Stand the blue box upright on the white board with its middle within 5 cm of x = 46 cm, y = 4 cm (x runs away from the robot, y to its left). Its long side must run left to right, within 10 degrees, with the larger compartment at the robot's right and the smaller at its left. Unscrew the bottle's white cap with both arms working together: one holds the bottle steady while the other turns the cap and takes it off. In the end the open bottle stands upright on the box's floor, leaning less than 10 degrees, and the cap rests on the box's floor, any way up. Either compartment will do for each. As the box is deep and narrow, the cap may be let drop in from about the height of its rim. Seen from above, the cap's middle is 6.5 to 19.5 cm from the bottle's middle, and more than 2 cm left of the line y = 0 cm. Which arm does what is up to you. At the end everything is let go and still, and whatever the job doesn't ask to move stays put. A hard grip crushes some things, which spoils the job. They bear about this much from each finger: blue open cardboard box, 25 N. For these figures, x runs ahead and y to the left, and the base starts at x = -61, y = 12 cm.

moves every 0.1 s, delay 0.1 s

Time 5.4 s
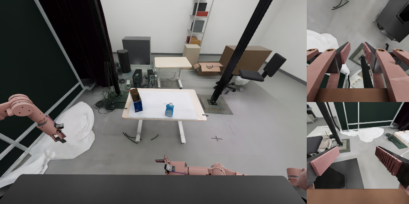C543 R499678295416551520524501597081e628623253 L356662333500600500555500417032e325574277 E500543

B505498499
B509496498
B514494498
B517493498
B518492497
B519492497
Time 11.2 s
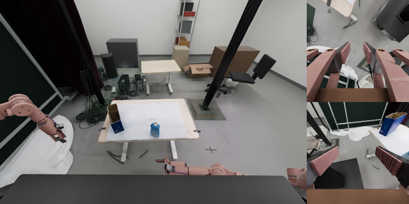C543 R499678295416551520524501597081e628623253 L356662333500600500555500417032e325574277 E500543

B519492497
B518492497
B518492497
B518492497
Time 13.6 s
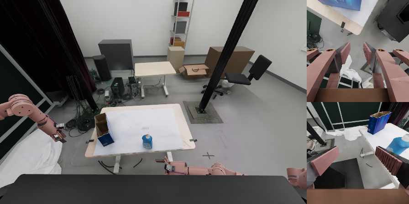C543 R499678295416551520524501597081e628623253 L356662333500600500555500417032e325574277 E500543

B518492497
B518492497
B518492497
B519492497
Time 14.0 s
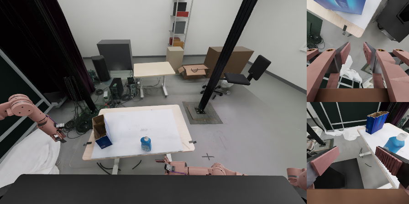C543 R499678295416551520524501597081e628623253 L356662333500600500555500417032e325574277 E500543

B519492497
B519492497
B519492497
B519493497
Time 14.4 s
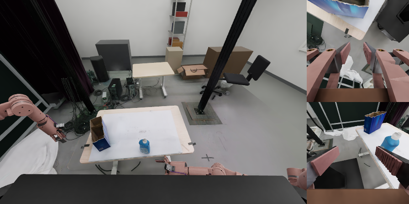C543 R499678295416551520524501597081e628623253 L356662333500600500555500417032e325574277 E500543

B519493497
B518493497
B518492497
B518492497
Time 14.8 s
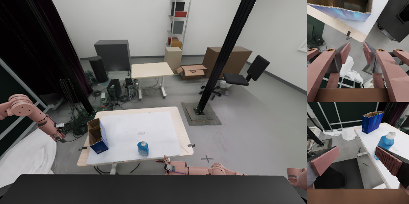C543 R499678295416551520524501597081e628623253 L356662333500600500555500417032e325574277 E500543

B519492497
B519492497
B519492497
B519492497
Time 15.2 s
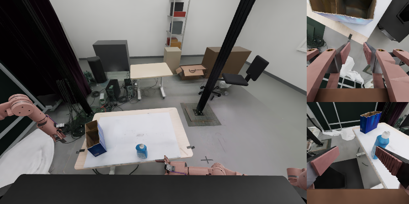C543 R499678295416551520524501597081e628623253 L356662333500600500555500417032e325574277 E500543

B518492497
B518492497
B518492497
B519493497
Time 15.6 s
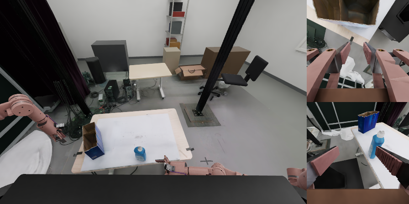C543 R499678295416551520524501597081e628623253 L356662333500600500555500417032e325574277 E500543

B519493497
B519493497
B519492497
B519492497
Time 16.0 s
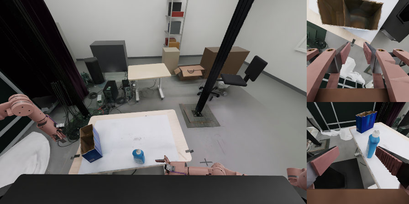C543 R499678295416551520524501597081e628623253 L356662333500600500555500417032e325574277 E500543

B519492497
B518492497
B518492497
B518492497
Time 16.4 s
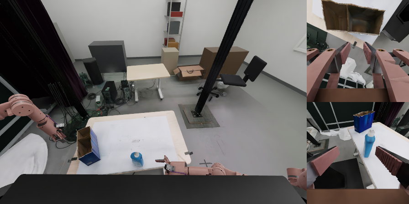C543 R499678295416551520524501597081e628623253 L356662333500600500555500417032e325574277 E500543

B518492497
B519493498
B519493497
B519493497
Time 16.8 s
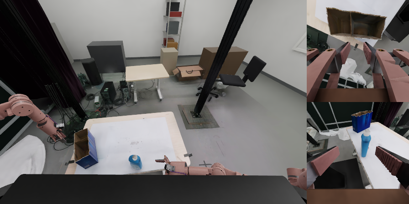C543 R499678295416551520524501597081e628623252 L356662333500600500555500417032e325574277 E500543

B519492497
B519492497
B519492497
B519492497
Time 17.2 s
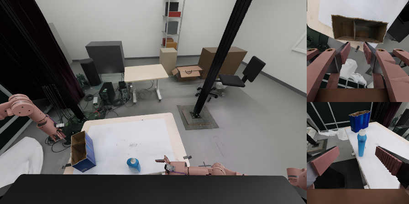C543 R499678295416551520524501597081e628623253 L356662333500600500555500417032e325574277 E500543

B518492497
B518492497
B518492497
B518493497
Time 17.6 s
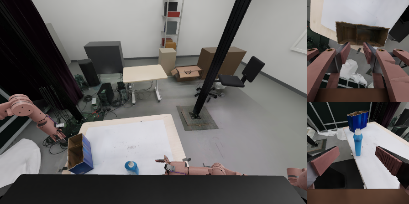C543 R499678295416551520524501597081e628623253 L356662333500600500555500417032e325574277 E500543

B514495498
B510497499
B505498499
hold
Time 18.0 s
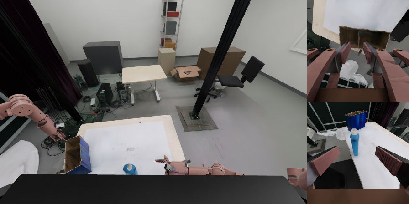C543 R499678295416551520524501597081e628623252 L356662333500600500555500417032e325574277 E500543

hold
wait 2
R500507500e500507499 L500507500e500506501
R500514500e500514499 L500514500e500513501
R500517500e500518500 L500517499e500518501
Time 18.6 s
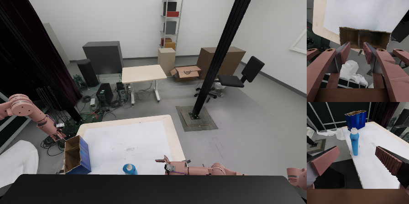C543 R499678295416551520524501597081e628623253 L356662333500600500555500417032e325574277 E500543

R500518500e500517500 L500517500e500518501
R500518500e500517500 L500518500e501518502
R500517499e500517500 L500518500e500518501
R500517500e500518500 L500518500e500518501
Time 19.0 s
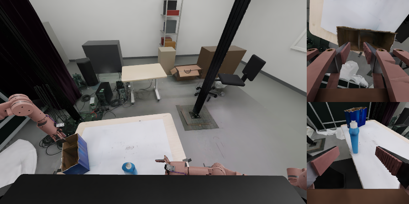C543 R499678295416551520524501597081e628623253 L356662333500600500555500417032e325574277 E500543

R500518500e500518500 L500517500e500517501
R499518500e500517500 L500517500e500517501
R499517500e500517500 L500518500e501518501
R500511500e501511500 L500511500e501512501
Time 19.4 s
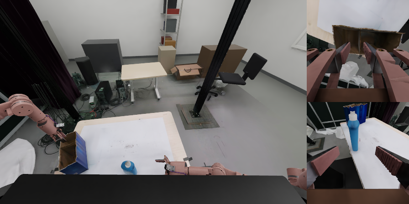C543 R499678295416551520524501597081e628622253 L356662333500600500555500417032e325574277 E500543

R500505500e501506500 L500505500e500506501
R500503500e501503499 L500503500e500503502
R500503500e501504500 L500503500e500503502
R500502499e501505500 L500503500e500503502
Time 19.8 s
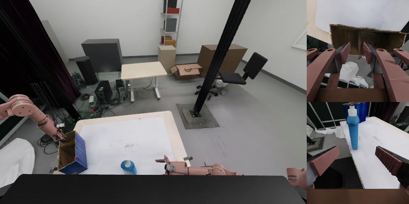C543 R499679295416551520524501597081e628623253 L356663333500600500555500417032e325575277 E500543

R500502499e502506500 L500503500e499503502
R500503500e501505500 L500503500e500504502
R500503500e500503500 L500502500e500503501
R500503500e501504500 L500503500e500503502
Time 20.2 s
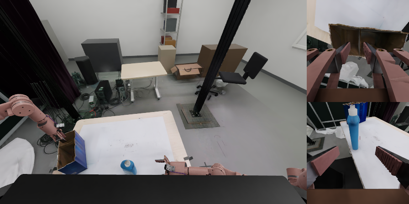C543 R499678294416550520524501597081e628623253 L356662333500600500555500417032e325575277 E500543

R500503500e501505500 L500503500e500503502
R500503500e501506500 L500503500e499503502
R500503500e501505500 L499503500e500504502
R500502500e501503500 L500502500e500503501
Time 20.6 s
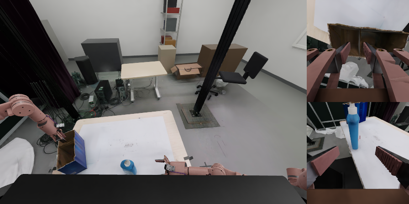C543 R499678295416550520524501597081e628623253 L356662333500600500555500417032e325574277 E500543

R500503500e501504500 L500503500e500503502
R500503500e501505500 L500503500e500503502
R500502500e501506500 L500502500e500503502
Re501503500 L500502501e500502502
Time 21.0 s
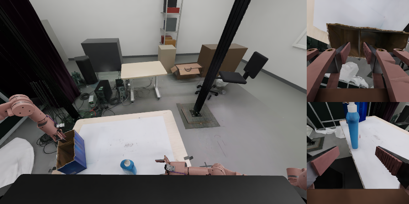C543 R499678295416550520524501597081e628622253 L356662333500600500555500417032e325574277 E500543

Re501501500 Le500500502
Re501501499 Le500501501
Re501501499 Le500501501
Re501501500 Le500501501
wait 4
R496502500 L501503497500498500500
R492503500 L503506494499496500500
R483506501500498501500 L503515494499497500500
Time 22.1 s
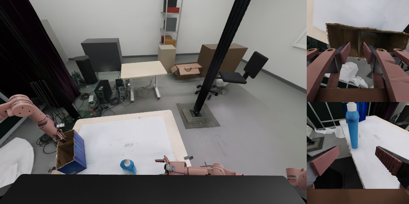C543 R498678295416551520524501597081e627623253 L356663333500600500557500418032e325575276 E500543

R475509502 L502522495500498500500
R470510502499497500500 L501524497
R467510502499496500500 L501524498
R469509503 L501518499
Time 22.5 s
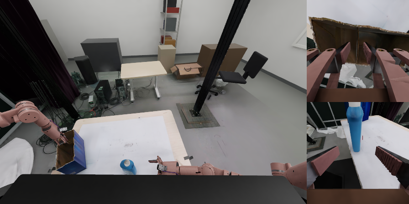C543 R487683295415550516520502598081e618625258 L357672331500600500559500420032e326579275 E500543

R472508503500498501500 L500513499
R480506501 L500507500500500500473
R487503501500499500500 L500502500500500500473
R494501500 L500500500500500500484
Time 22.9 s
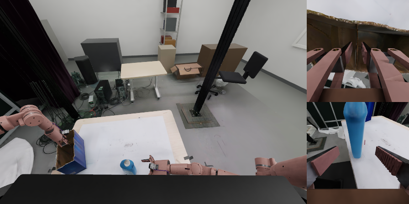C543 R477686297414550514517502599081e608625263 L357676330500600499559499420013e327582275 E500543

hold
hold
hold
L501496500
L501491500500499500506
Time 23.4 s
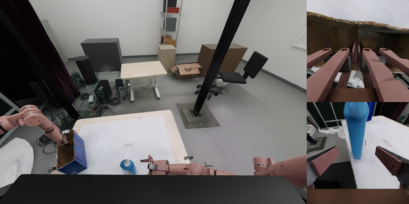C543 R476686297414550514517502599081e606625263 L357676330500600499559499419005e327582275 E500543

L510489504500494500500
L520488507500489501500
L533491512501483500500
L542496514500478500500
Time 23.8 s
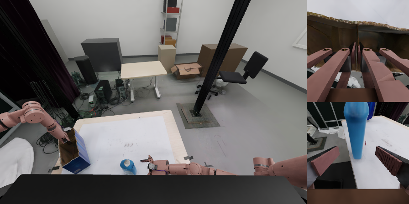C543 R476686297414550514517502599081e606625263 L363672332499600499570500429005e330583280 E500543

L552497518500475499500
L559497521501473499500
L561497521501475500500
L561498520501476499500
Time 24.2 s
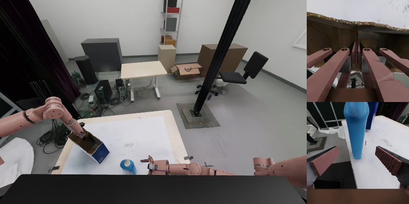C543 R476686297414550514517502599081e606625263 L385671339499600499593501463005e344593292 E500543

L561499520501477499500
L563500519500478499500
L559499519500480499500
L554500517500482499500
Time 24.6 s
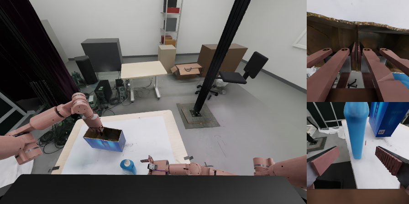C543 R476686297414550514517502599081e606625263 L410671347499600499600501499005e366601304 E500543

L544500514501485500500
L535500510500489500500e537502508
L523500507500493500500
L515500504500496500500
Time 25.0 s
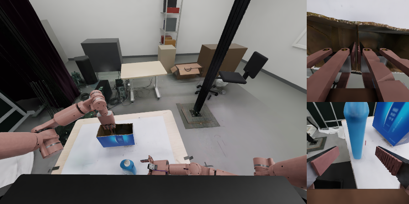C543 R476686297414550514517502599081e606625263 L428671352499600499598501520005e383602309 E500543

L507499502
hold
hold
hold
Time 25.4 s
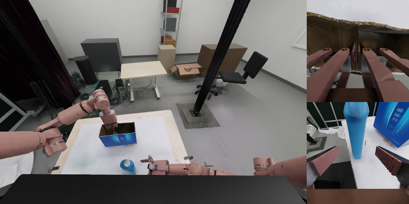C543 R476686297414550514517502599081e606625263 L430671353499600499597501523005e386602310 E500543

hold
L500506499
L500512499500500499500
L499514499
L499514499
L500508499500500500526
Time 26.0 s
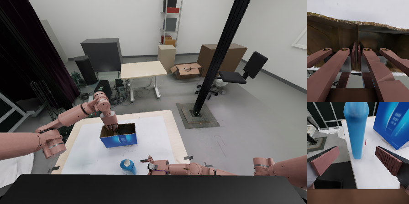C543 R476686297414550514517502599081e606625263 L430675354500600499597500523005e386603309 E500543

L500502499500500500526
L500500499500500500518
hold
hold
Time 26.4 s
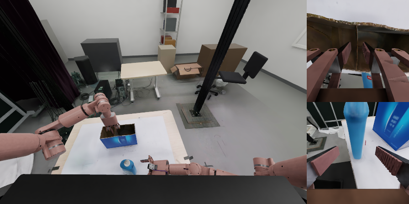C543 R476686297414550514517502599081e606625263 L430676353500600499597500523029e386604309 E500543

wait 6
R496502501 L500495500
R491503501 L500490500
R483505502 L500479501
R477506503 L500468501
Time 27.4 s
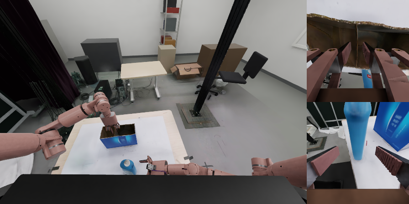C543 R473687296414550513516502599081e603625262 L430673353500600499597501522029e386603309 E500543

R475506503 L501460501
R476507502 L501456501
R481504502 L504465498501509500500
R487503501 L505475493501518500500
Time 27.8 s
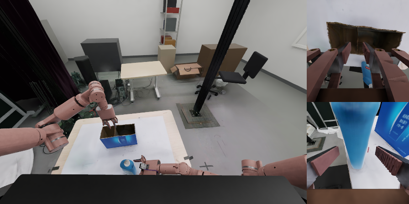C543 R464690298414550514517501599081e591624261 L430656352500600499598501520029e387598313 E500543

R494501500500500500460 L509487486501530499523
R498500500500500499460 L512496482500540500523
R500500501500500499460 L513499478500545501515
R500500500501500500460 L513501476500549500500e499501500
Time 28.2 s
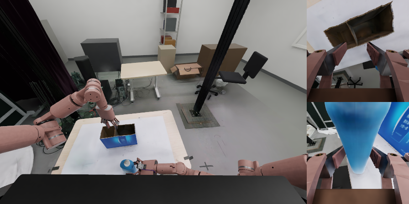C543 R461690298415550513517502599047e587624261 L434651345500600500595500469050e386595316 E500543

R500501500501500500460e499501495 L514501475500550500500e500501500
R500500500500500500460 L515501475500549500500
R500500500500500500460 L515501475500549500500
L514501475500549500500
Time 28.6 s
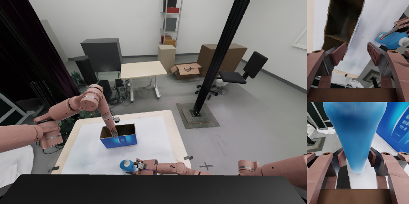C543 R461690299415550514517501599041e587624261 L441651335500600500545500411051e386594316 E500543

L514501475501550500500
L514501476501550500500e512505499
L514501475500549501500e516509496
L516501474500549500500
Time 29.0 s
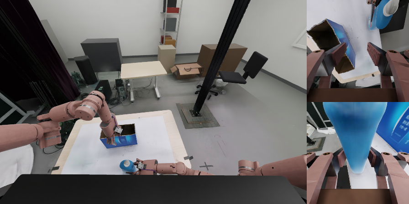C543 R461690299415550514516501599041e587624261 L447651324500600500468500405051e388593318 E500543

L515501475500550500500
L514501475500550500500e518508496
L514500476500550500500e521513492
L516501473500549500500
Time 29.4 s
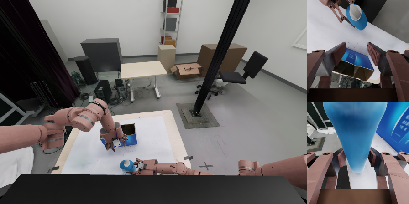C543 R461690299415550514517501599041e587624261 L453652313500600500410500457051e395594317 E500543

L515501476500545500500
L513501479500543500500e524518485
L511501483500534500500e523524479
L510501484499525500500
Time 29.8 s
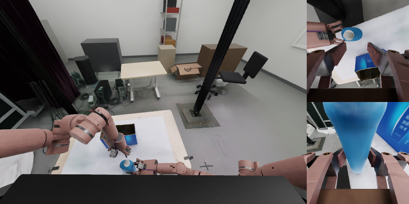C543 R461690299415550514517501599041e587624261 L458652303499600500403499524051e404599313 E500543

L506501490500517500500
L504500494500511500500e510512487
L502500496500505500500e506509491
L501500498
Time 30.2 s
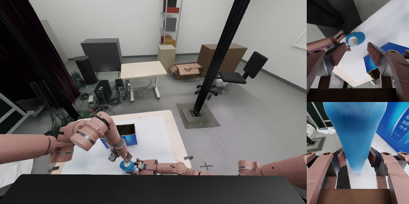C543 R461690299415550514517501599041e587624261 L461652299499600500412499547051e409603308 E500543

hold
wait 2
L502505499
L504510498
L504517497e502517483
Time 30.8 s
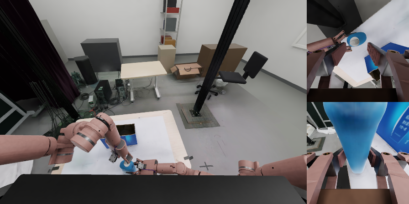C543 R461690299415550514517501599041e587624261 L461653299500600500412500547051e409605306 E500543

L505522496e501520478
L503522496
L501521498499500500500
L499517498
